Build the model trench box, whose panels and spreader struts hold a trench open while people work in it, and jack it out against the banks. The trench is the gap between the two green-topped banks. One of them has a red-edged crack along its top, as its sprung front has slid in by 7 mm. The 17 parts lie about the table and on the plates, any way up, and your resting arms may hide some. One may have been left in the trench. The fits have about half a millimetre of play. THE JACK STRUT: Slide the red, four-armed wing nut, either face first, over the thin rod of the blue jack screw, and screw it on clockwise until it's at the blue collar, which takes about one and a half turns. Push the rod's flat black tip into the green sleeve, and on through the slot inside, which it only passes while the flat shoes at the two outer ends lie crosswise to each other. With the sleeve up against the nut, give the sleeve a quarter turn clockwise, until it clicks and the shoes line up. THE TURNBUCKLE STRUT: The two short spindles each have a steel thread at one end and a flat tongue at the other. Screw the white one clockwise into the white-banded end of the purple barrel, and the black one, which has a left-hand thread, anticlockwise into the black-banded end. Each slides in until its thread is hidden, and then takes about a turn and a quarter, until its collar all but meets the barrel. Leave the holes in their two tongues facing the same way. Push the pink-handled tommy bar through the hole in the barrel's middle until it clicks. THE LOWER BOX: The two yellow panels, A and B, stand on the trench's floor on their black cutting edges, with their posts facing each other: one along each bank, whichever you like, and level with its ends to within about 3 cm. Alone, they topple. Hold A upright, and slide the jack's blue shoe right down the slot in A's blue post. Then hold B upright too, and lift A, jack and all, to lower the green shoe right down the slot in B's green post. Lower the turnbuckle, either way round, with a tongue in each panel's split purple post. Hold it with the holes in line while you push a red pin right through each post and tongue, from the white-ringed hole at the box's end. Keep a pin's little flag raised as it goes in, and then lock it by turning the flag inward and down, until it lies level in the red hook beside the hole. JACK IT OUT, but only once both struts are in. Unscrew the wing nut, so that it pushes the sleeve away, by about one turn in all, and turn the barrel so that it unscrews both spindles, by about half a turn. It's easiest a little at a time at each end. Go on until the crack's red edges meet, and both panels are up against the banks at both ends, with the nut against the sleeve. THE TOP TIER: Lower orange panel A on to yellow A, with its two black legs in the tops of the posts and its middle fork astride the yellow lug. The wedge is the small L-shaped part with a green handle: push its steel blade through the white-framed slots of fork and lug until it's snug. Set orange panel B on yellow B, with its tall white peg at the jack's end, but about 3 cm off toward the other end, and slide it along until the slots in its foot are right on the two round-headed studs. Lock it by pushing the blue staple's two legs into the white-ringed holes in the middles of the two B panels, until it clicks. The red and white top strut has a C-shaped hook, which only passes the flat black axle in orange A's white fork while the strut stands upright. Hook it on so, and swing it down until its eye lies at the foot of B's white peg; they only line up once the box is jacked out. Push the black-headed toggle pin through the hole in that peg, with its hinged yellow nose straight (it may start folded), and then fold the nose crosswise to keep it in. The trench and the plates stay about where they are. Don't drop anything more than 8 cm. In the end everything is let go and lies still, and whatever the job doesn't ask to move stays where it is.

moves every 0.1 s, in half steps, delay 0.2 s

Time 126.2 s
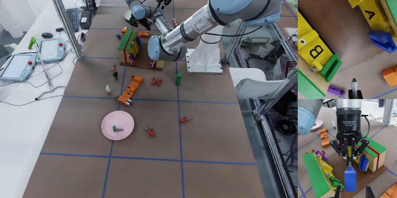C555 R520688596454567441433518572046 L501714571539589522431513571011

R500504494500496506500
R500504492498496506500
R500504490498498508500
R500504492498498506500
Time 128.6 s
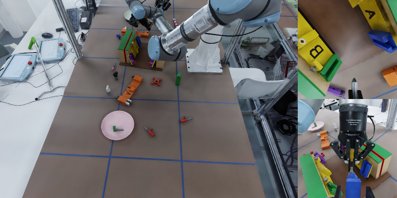C555 R516694590452564440431514571046 L501714571539589522431513571011

R492514490
R492512490
R494510492
R494510494
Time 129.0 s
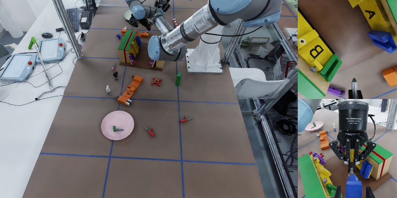C555 R515696588451563440431514571046 L501714571539589522431513571011

R494508494
R494508494
R496508496
R496508496
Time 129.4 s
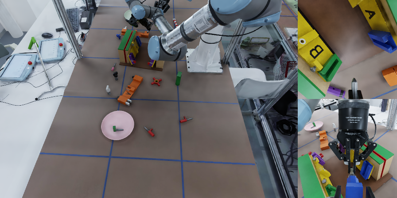C555 R514697587451563440431514571046 L501714571539589522431513571011

R496508496
R496506496
R496506496
R496506496
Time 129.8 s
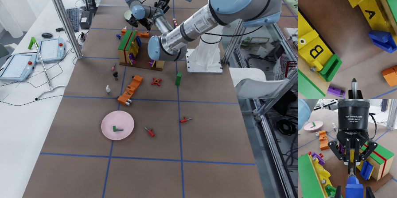C555 R514698586451563440431514571046 L501714571539589522431513571011

R496506496
R496506496
R496506496
R496506498
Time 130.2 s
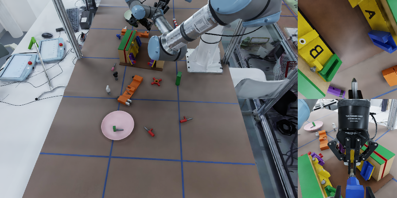C555 R513699586451563440431514571046 L501714571539589522431513571011

R496506498
R496506498
R498504498500502498460
R498502498500502498460
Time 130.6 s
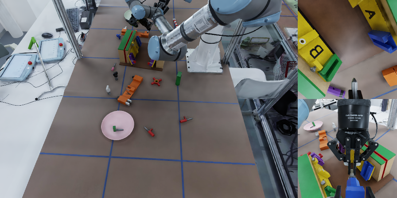C555 R513699585451563440431514571046 L501714571539589522431513571011

R498502500500502498460
hold
R500500502500500500465
R500500502500500500474
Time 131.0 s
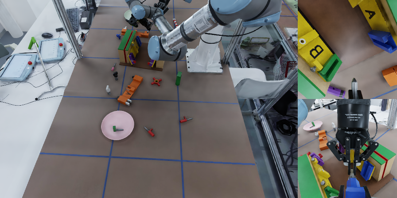C555 R513700585451564440432515571031 L501714571539589522431513571011

R500500502500500500474
R500500502500500500474
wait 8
L498500500500500500521
L498500500500498500521
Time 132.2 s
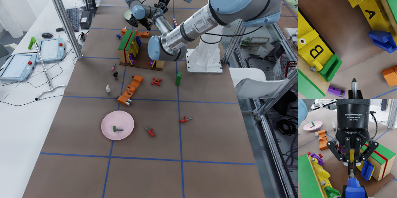C555 R513700585452564440432515571027 L501714571539589522431513571011

L498500500500498500521
L498500500500500500521
L500500500500500500518
hold
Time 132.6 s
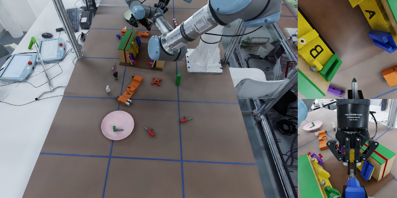C555 R513700585452564440432515571027 L501714571539589522430513571020

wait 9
L494484496
L486470493
L471436483
L459406478
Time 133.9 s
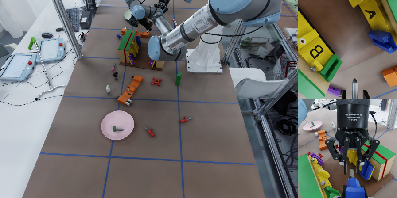C555 R513700585451564440432515571026 L501714571539589522430513571031

L469416469500500504540
L480434465498502506540
L494460460496502510540
L502480454495502512540
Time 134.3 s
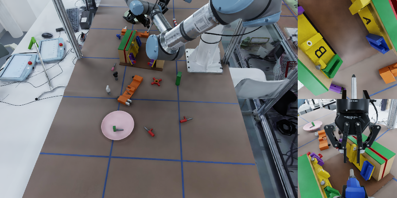C555 R513700585451564440432515571026 L497706568539590522430513571031

L506492454495502512540
L508496454495502512534
L512500453495504512519
L514502453495504512516
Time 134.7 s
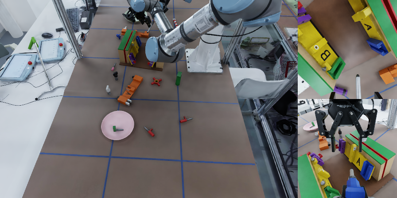C555 R513700585451564440432515571026 L497702563535592520430511571070

L518504453494504510512
L518504453494504510505
L518504453494504510500
L518504451495504512500
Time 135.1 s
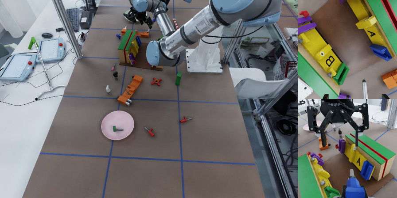C555 R513700585451564440432515571026 L497701559531594518431509571087

L514504461494502510500
L514504461494502510500
L516504461494502510500
L516506459494502510500
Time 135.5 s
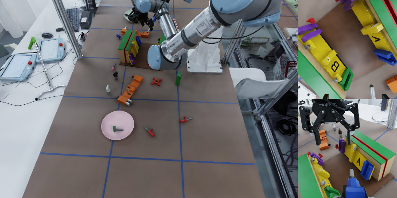C555 R513700585451564440432515571026 L499701552526595515431507572087

L518506455494504510500
L518506453494504510500
L520506453494504510500
L520506453494504510500
